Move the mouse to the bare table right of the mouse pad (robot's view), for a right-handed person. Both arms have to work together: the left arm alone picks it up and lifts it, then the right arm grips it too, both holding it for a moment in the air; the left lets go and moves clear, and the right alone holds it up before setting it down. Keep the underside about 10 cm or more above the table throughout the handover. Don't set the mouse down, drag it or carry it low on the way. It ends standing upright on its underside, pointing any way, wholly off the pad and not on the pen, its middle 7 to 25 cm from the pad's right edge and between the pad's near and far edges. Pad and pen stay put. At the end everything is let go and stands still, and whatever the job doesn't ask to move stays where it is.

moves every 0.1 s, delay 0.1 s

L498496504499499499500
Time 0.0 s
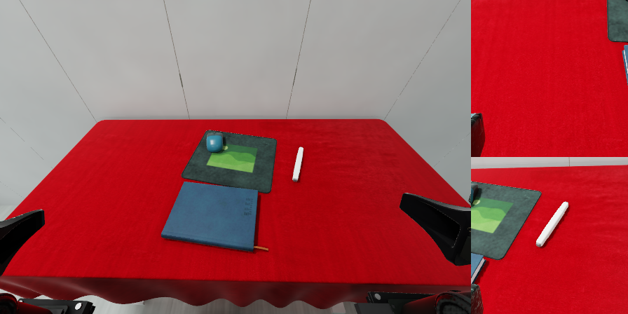C545 R567552283483548586599509514100 L428552279498555584599515493100

L496491508498498498500
L493480522495494495500
L491470534494492493500
L493466551494491492500
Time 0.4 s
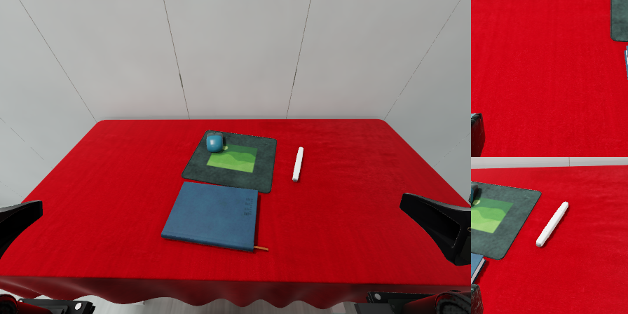C545 R567552283483548586599509514100 L427549283496559580599512496100

L496467563494490492500
L504474571494491494500
L510481573495492494500
L518490573496493496500
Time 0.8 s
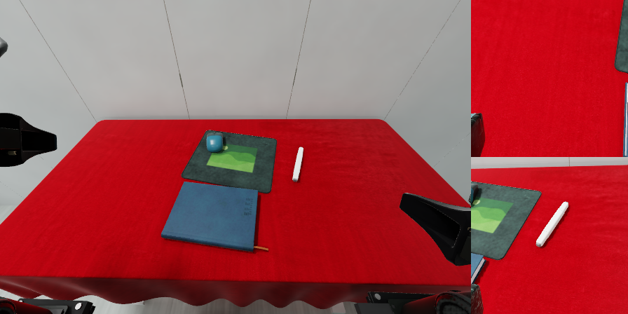C545 R567552283483548586599509514100 L427540305493569572600504506100

L522497573497494497500
L530505570498496497500
L533510567498497498500
L538517563499498498500
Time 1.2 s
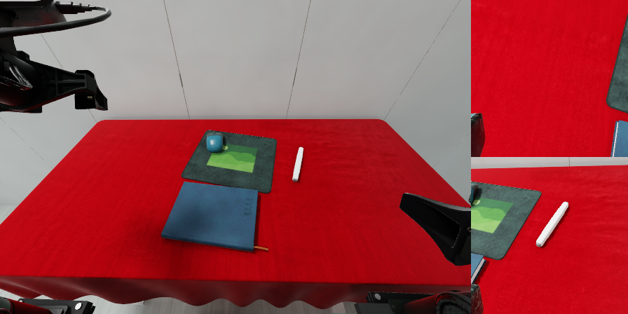C545 R567552283483548586599509514100 L435542329490574567599502513100

L541521559499499498500
L545527555499500498500
L547531551
L549536545499501498500
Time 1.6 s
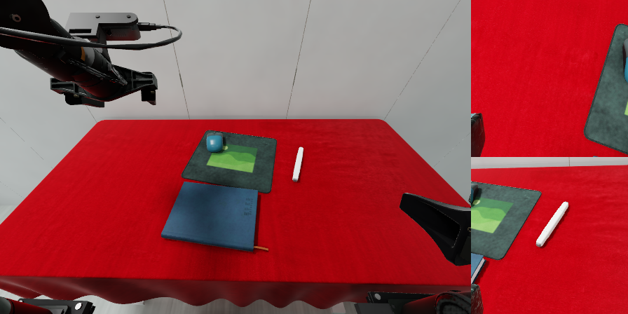C545 R567552283483548586599509514100 L449552347490576564599502514100

L550538540
L552542535499502498500
L552545531499502498500
L552548525499503497500
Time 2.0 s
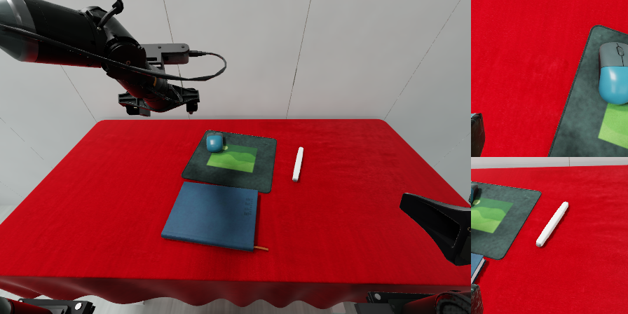C545 R567552283483548586599509514100 L465567359491578562599502513100

L551550521499503497500
L547547515499503498500
L543543511499503498500
L532531507499502498500
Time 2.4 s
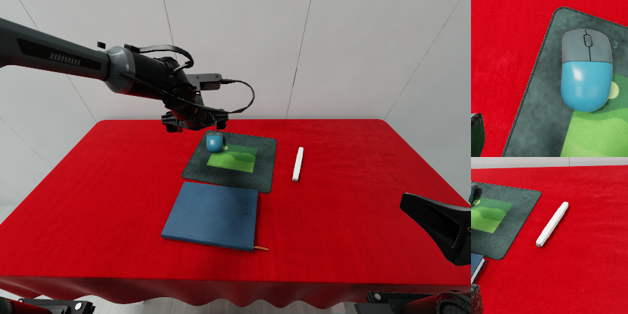C545 R567552283483548586599509514100 L478583364493580560599501510100

L523521504
L513509503
L508502502
L506498502
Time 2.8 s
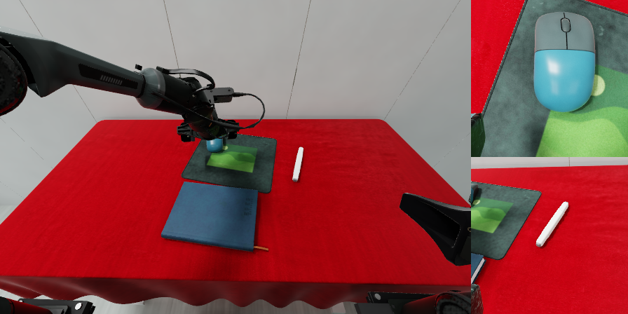C545 R567552283483548586599509514100 L483591365494581559600500510100

L506498501
L505498501
L505499500
L504499500
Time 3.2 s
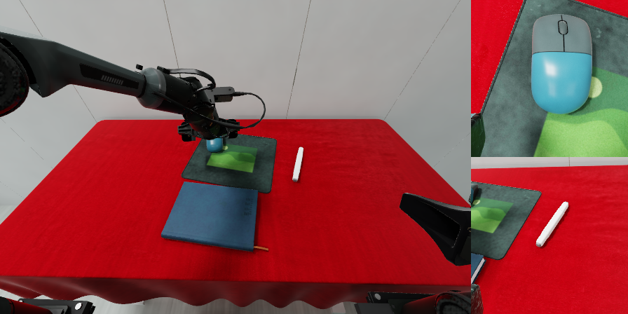C545 R567552283483548586599509514100 L484590365495580559600500509100

L503499500
hold
hold
hold
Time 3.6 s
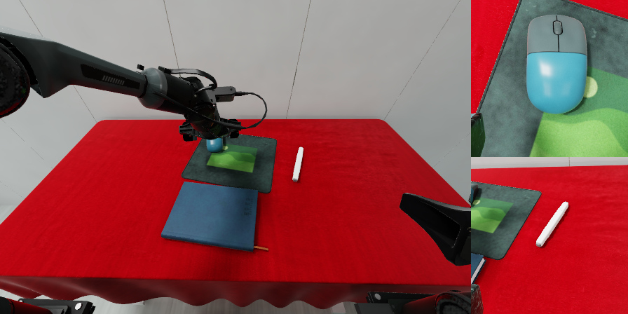C545 R567552283483548586599509514100 L485590365495580560600499509100

hold
L500507504500501500480
L499513508500502500480
L498526516500502500490
L497536523501503500500
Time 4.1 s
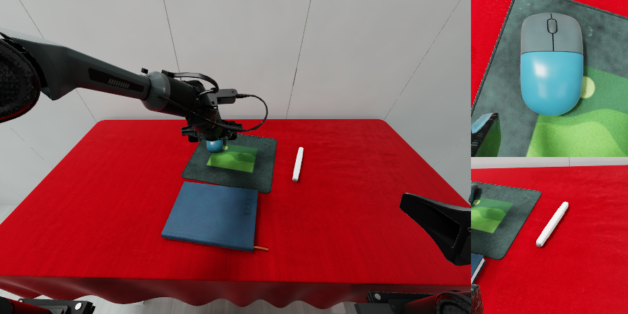C545 R567552283483548586599509514100 L486594367497580560600499506081

L496537526
L495534525
L497523519
L497514514
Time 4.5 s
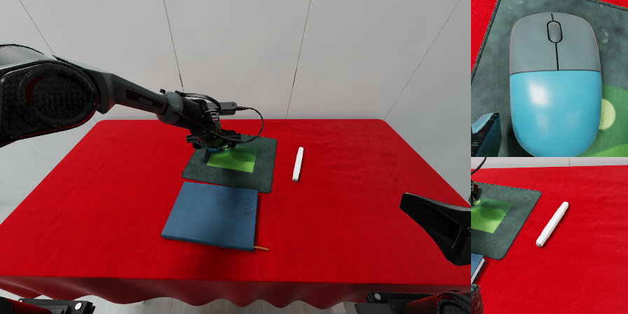C545 R567552283483548586599509514100 L486607374498580560600499504081

L497505508
L497501505
L497499503
L497499502
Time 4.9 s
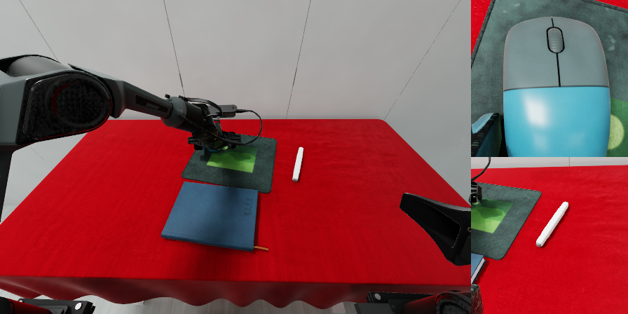C545 R567552283483548586599509514100 L486608375498580560600499504081

L496500502
L496500502
L497500501
L498500501
hold
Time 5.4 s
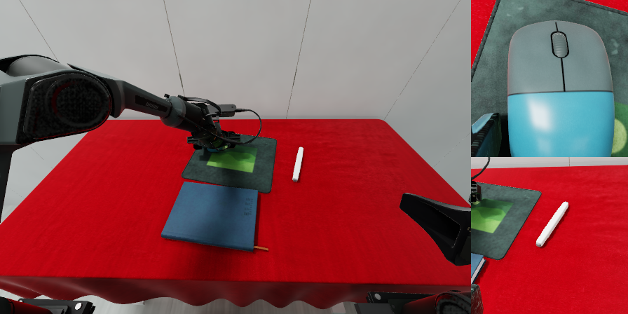C545 R567552283483548586599509514100 L485608376498580560600499505081

hold
R498497501498500503500 L499500500500500500460
R496495502496501505500 L500500500500500500460
R491488506491502512500 L500500500500500500460
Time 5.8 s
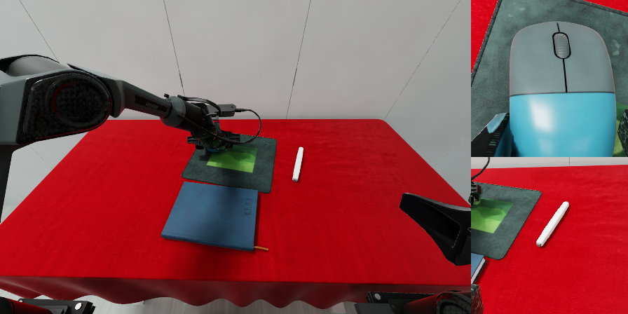C545 R566552283483548586599511514100 L485608376498580560600499505062

R486482510487503518500 L500500499500501500460
R480477516482505523500 L500494499500500500460
R476475520479506526500 L500488499500500500460
R473476525476507527500 L500472499500501500490
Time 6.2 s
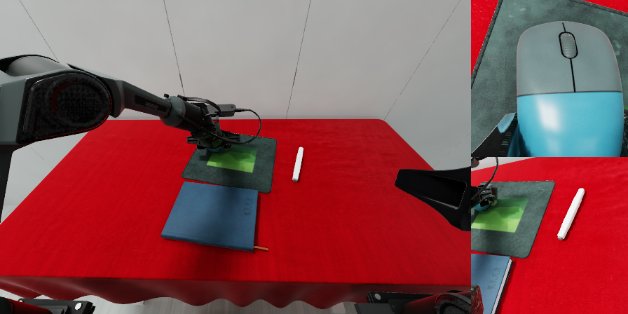C545 R561545287475558577594535504100 L485608376498580560600499504057

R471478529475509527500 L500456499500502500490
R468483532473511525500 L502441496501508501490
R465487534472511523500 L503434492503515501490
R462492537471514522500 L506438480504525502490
